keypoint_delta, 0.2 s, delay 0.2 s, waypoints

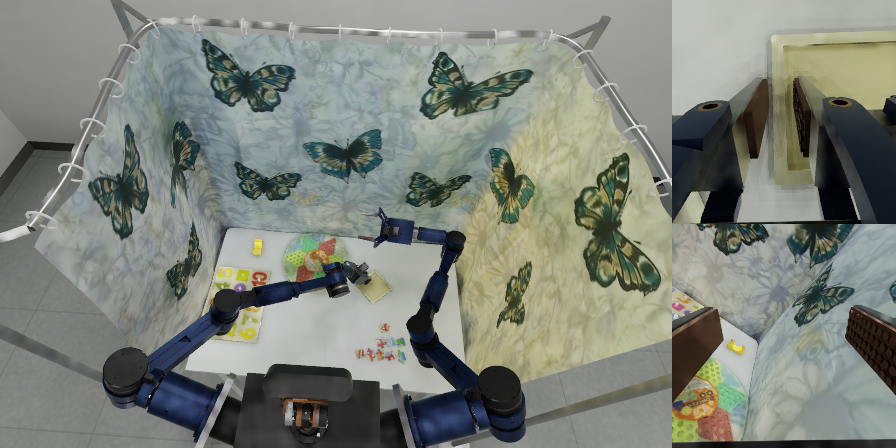R 102 1065 728, -99 2 17, 12 -66 74, 75. L 148 1367 686, 43 84 34, 61 0 -79, 17. Camera 1390, 1 82 57, 100 -2 0

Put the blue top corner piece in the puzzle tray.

R497501499500503497500498504 L500488499514500485486500519
